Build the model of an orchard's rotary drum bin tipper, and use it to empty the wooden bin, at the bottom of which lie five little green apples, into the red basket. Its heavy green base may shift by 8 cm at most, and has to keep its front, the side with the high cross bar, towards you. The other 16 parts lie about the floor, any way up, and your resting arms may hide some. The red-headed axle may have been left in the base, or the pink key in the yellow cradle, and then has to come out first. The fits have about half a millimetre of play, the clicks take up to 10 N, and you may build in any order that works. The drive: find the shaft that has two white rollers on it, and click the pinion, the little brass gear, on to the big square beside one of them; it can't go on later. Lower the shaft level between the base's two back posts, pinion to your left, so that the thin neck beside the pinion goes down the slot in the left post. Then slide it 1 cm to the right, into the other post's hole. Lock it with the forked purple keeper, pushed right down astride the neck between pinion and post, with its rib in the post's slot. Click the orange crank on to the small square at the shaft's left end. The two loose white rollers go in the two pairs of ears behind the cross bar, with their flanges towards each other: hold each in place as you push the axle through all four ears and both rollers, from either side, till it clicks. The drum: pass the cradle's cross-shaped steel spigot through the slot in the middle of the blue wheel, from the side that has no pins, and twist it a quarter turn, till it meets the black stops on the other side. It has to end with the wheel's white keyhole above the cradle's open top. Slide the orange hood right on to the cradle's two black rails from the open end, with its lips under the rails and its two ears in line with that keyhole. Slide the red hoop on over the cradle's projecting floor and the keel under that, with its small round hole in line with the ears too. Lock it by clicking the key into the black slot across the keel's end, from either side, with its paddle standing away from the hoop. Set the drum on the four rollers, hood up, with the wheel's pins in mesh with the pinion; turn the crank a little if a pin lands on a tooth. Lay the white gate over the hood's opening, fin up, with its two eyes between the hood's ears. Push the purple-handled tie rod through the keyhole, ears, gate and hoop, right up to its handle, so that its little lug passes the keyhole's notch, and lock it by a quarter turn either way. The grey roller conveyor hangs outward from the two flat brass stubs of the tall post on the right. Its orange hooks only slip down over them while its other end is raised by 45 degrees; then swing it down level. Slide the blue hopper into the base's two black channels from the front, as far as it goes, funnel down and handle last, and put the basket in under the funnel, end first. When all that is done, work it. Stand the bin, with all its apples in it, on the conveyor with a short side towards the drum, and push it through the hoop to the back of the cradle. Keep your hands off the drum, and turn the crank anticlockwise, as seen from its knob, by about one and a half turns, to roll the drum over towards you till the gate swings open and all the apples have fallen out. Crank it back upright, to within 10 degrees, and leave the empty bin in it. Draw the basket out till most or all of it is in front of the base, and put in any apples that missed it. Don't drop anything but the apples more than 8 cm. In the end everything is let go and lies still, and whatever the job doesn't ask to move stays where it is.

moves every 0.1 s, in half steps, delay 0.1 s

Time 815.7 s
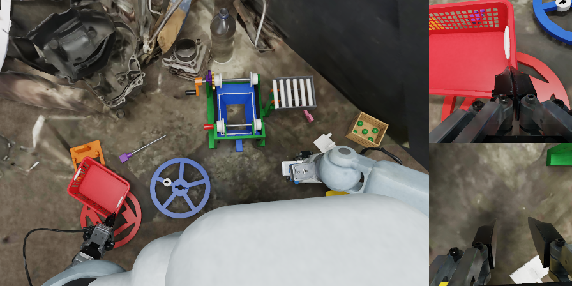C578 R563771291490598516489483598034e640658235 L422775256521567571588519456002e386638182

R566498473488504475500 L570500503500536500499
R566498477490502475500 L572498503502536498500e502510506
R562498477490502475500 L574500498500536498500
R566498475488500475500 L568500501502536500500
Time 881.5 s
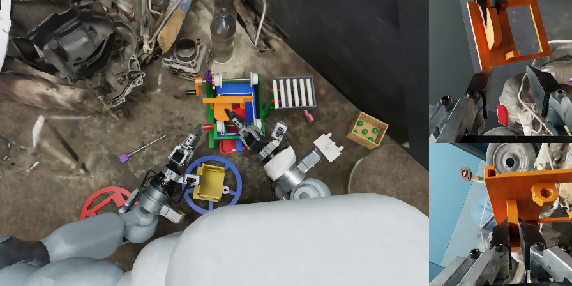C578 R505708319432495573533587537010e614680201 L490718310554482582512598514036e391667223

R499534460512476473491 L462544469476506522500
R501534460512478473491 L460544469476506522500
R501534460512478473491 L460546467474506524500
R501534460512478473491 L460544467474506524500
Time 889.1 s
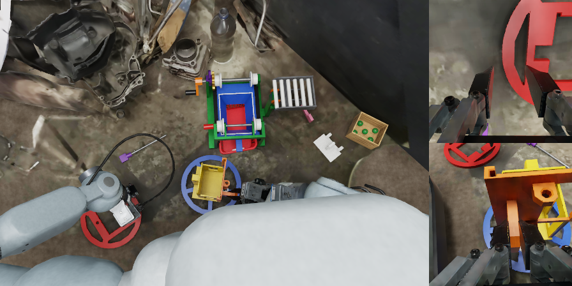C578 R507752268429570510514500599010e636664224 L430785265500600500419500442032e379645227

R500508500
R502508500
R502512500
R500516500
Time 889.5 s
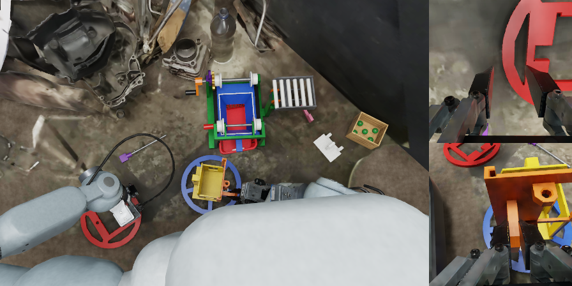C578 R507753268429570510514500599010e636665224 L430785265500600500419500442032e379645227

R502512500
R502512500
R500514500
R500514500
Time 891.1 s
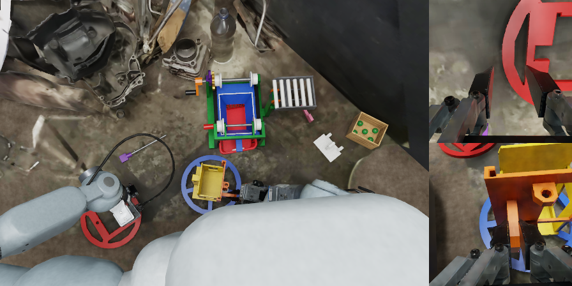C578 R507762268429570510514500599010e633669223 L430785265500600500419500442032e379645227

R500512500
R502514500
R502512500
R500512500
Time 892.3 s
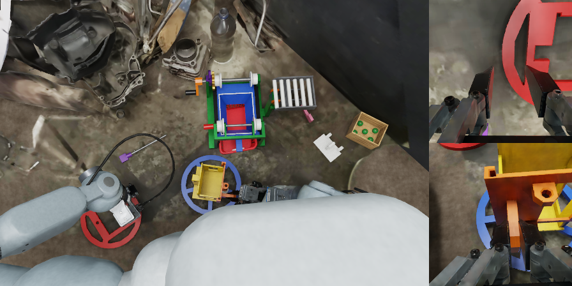C578 R507769268429570510514500599010e630671223 L430785265500600500419500442032e379645227

R500514500
R500516500
R502512500
R502510500
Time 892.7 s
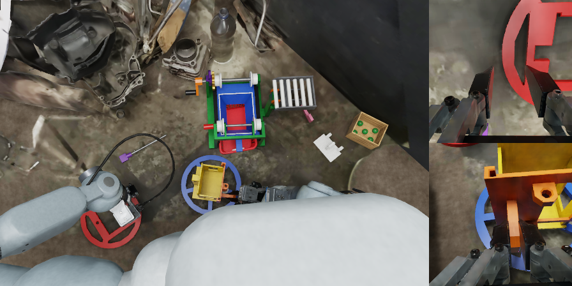C578 R507772268429570510514500599010e629673223 L430785265500600500419500442032e379645227

R500514500
R500512500
R500512500
R500514500
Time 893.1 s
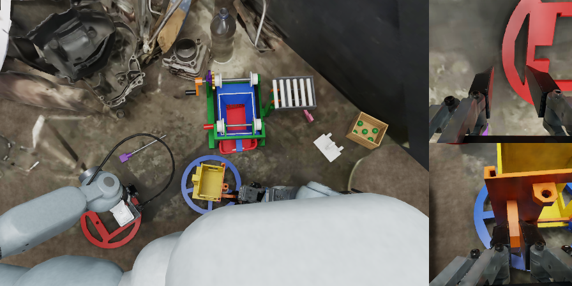C578 R507774268429570510514500599010e628673223 L430785265500600500419500442032e379645227

R502512500
R502512500
R500514500
R500512500
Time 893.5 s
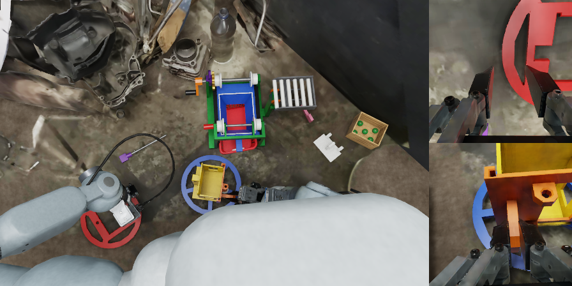C578 R507776268429570510514500599010e628674223 L430785265500600500419500442032e379645227

R500508500
R500508500
R500508500
R502508500
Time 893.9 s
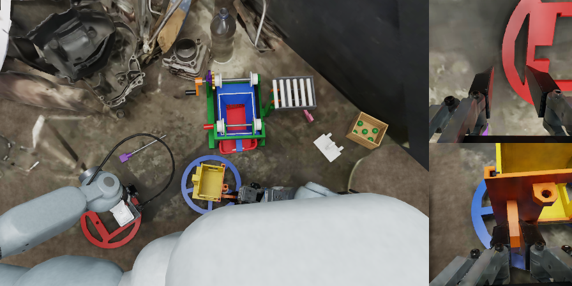C578 R507778268429570510514500599010e627675223 L430785265500600500419500442032e379645227

R500506500
R500504500
hold
hold
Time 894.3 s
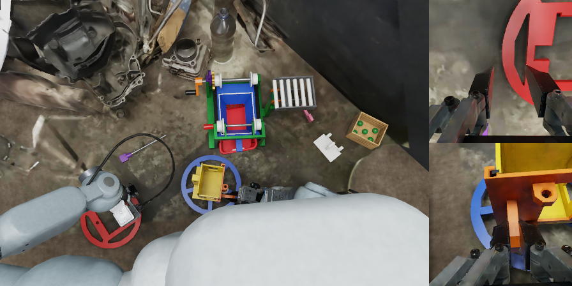C578 R507778268429570510514500599010e626676223 L430785265500600500419500442032e379645227

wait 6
R502502500
R500500502
R500500500500500500517
R500500500500500500517
R500500500500500500513
hold
hold
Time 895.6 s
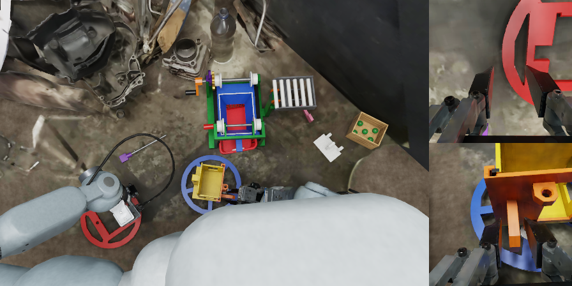C578 R507779268429570510514500599025e627675224 L430785265500600500419500442032e379645227

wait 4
R514486499 L496502504491500491500
R524474498 L493502508481500485500
R524476496 L482502525487498491500
R514476495 L486502523490498493500
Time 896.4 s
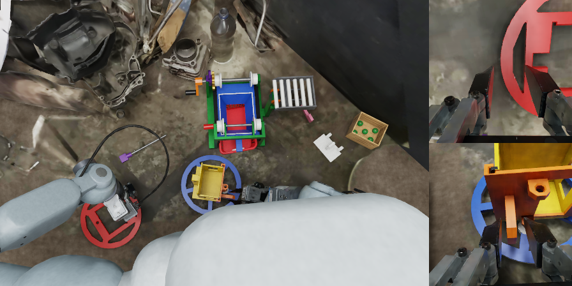C578 R510776268429570510514500599025e629673224 L430785265507599491419500442032e379645228

R510478497 L493502512490500493500
R510480499 L491502513492500495500
R508484499 L495502512494500496500
R508486497 L495500510494498496500
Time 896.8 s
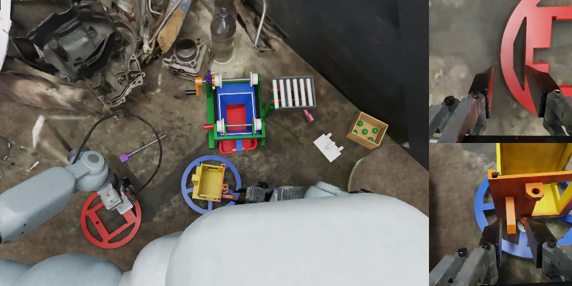C578 R512772268429570510513500599025e632669223 L429785266512598484418500442032e380646230

R508486497 L493500510494498496500
R508488497 L493502512494500496500
R506490498 L495502510
R504494498 L497500508
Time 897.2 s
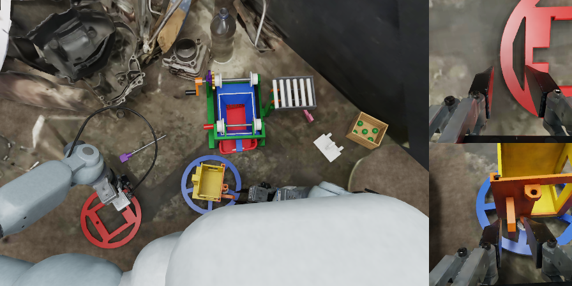C578 R514769267429570510513500599025e634667223 L428785267515597479419500442032e380647232

hold
hold
L502500504
L502500504
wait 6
L502520494
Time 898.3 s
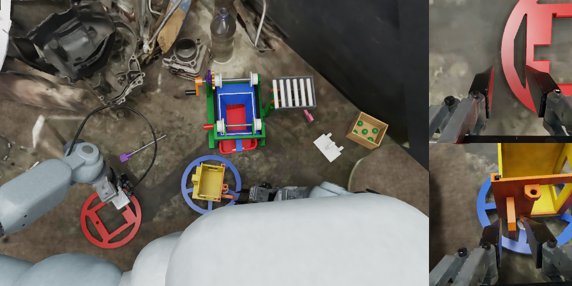C578 R514769267429570510514500599025e634667223 L428785268515597479419500442032e380647232

L507538490498500500500
L505542484
L501534488
L499528490
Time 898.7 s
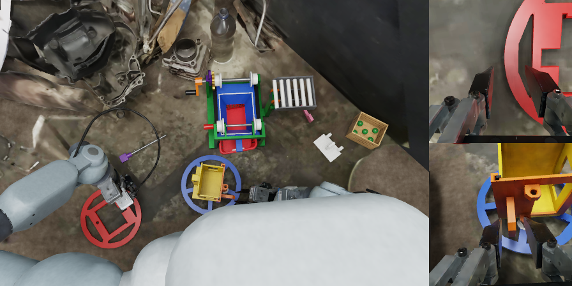C578 R514769267429570510514500599025e634667223 L429791267515597479419500442032e382651234

L501522490
L501518490
L501518492
L500514494
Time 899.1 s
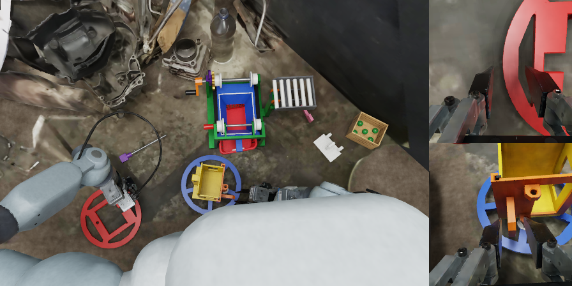C578 R514769267429570510514500599025e634667223 L430795266515596479419500442032e384654234

L499512492
L501514492
L501514492
L500508494498500500468
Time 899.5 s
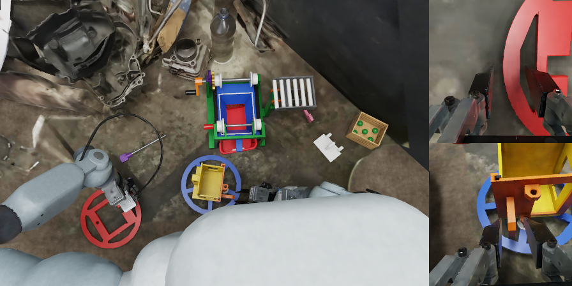C578 R514769267429570510514500599025e634667223 L430798266515596479419500442032e385655235

L498504496498500502468
L500502496500500500479
L500502498500500500485
L500502498500500500485
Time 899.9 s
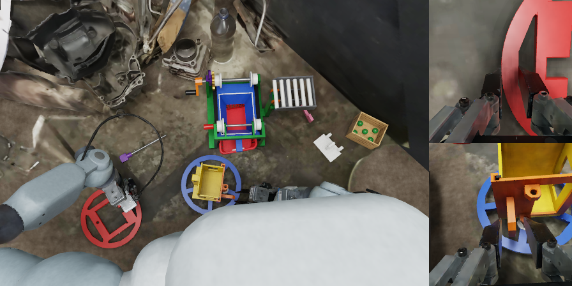C578 R514769267429570510514500599025e634667223 L430798265515596478419499442017e385656235

L500502496500502500485
hold
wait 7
R525500516506488494511 L500472500
R550500532513478491511 L500442504
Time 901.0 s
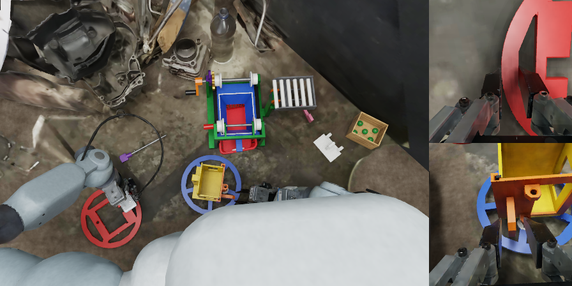C578 R514769267429570510514500599025e634667223 L430798265515596478419499442017e385656235

R536498533510484495508 L502454506
R534502531511484493500 L504464528502490500490
R546502534513476491500 L501462540500480500490
R563502547515472489500 L493456560502476500490
